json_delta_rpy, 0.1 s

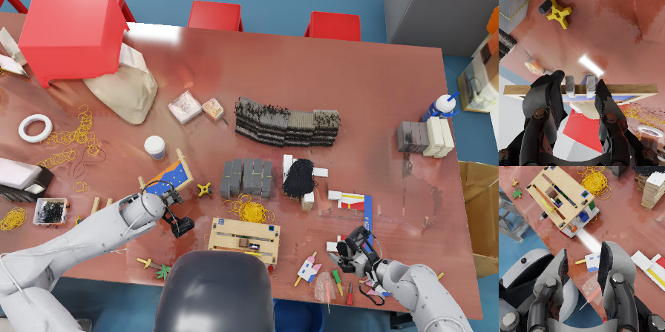R 356 -297 251, 44 72 -54, 70 -65 -30, 35. L 511 232 174, 51 -12 -85, -50 76 -41, 32. Camera 58 -50 1396, 44 2 -90, 8 -100 1

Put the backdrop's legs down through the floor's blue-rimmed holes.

{"left": {"position": {"x": -1.2, "y": -8.6, "z": 9.5}, "rotation": {"roll": -3.1, "pitch": 0.0, "yaw": 3.0}, "grip": 0.00}}
